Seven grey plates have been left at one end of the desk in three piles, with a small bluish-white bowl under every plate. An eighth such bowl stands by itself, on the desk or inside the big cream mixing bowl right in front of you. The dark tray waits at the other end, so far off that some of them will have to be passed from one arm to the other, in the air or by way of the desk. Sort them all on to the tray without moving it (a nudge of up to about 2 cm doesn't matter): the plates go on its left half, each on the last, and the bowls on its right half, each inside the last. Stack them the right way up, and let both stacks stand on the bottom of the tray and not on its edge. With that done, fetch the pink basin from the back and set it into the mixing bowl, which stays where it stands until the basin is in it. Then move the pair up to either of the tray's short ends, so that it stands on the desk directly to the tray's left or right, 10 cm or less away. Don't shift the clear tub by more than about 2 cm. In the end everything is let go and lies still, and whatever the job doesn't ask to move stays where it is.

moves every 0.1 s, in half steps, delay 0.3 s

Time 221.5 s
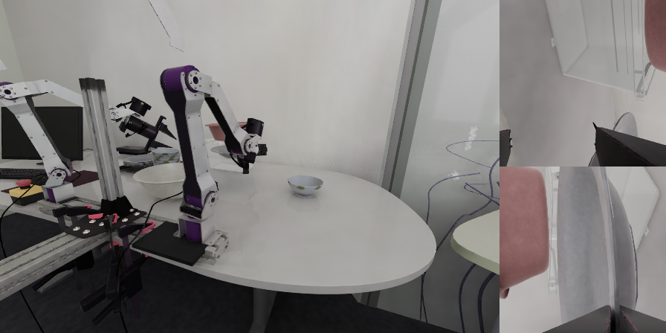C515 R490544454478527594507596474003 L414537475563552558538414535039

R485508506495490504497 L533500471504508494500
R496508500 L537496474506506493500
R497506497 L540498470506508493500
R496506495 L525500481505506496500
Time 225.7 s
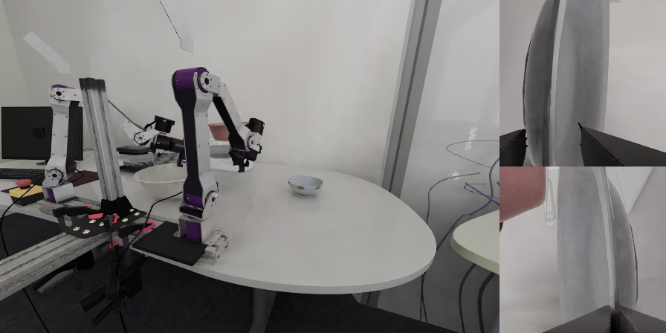C515 R479545458454528584512596475003 L450545466580531552526405517025

L499498503500500500495
hold
hold
hold
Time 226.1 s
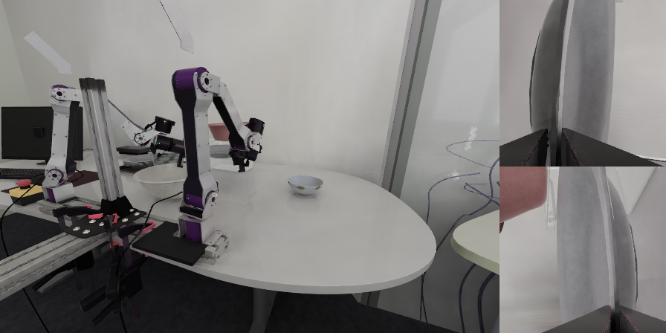C515 R479544458454528584513596475003 L450546466580532552527405517006

hold
R500500500500502500527
R500500500500502500527
R500500500501500497519
L502494499
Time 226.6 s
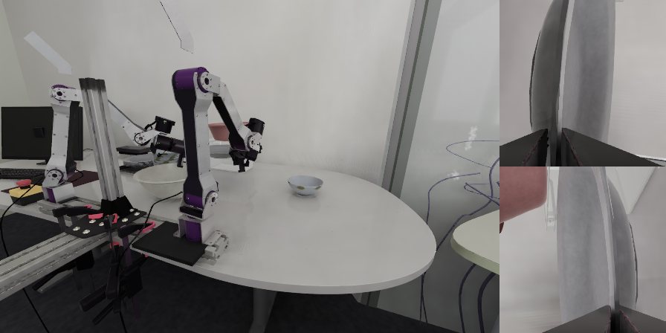C515 R479544458454528584512596475003 L450546466580532551527405517006

L502494499
L502494499
L502494499
L502494499
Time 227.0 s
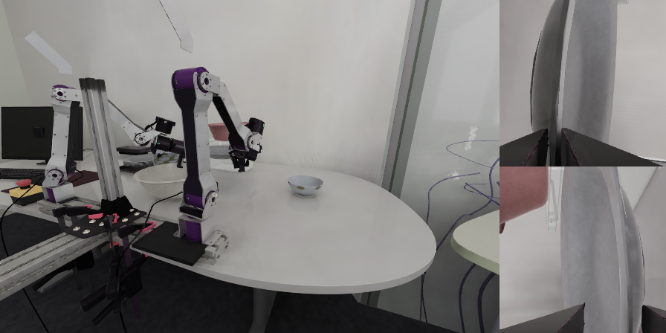C515 R479544458454527585512596476029 L450547466579533552528406518005

L502496499
R513496475 L502496499
R527492450
R543490438498508501500 L475498513500494500496
R549490440496514500500 L449500528500490500496
R552496454490526498500 L431500538500484500496
R555500466488534497500 L428498539500482500496
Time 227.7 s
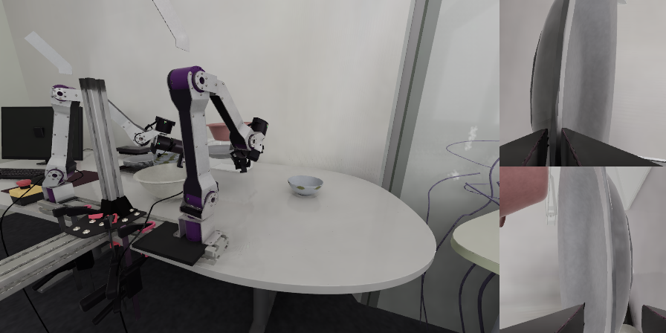C515 R481544453454528584514596476029 L449546467579532552527405517005

R553504476485538495506 L430494534501484502495
R551506481485538495506 L430492534498484501496
R546506485486536497500 L428490535498482501496
R544508486484536498500 L427492533499480503496
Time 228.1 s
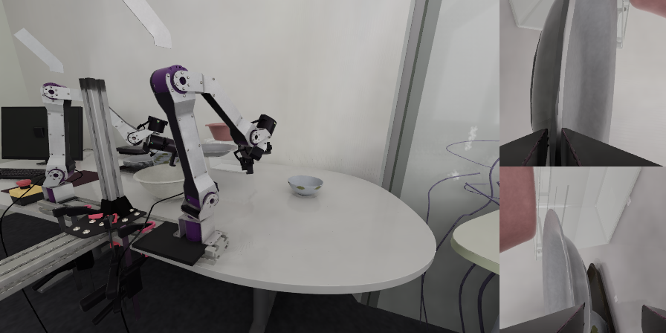C515 R491544445470535589511594467030 L438545473574532559526405519005

R543510488485536500500 L428492530499482503496
R542508491485534500500 L428490530498484501496
R538508493483534501500 L426490531498482501495
R539506494484534503500 L428490530498482501495
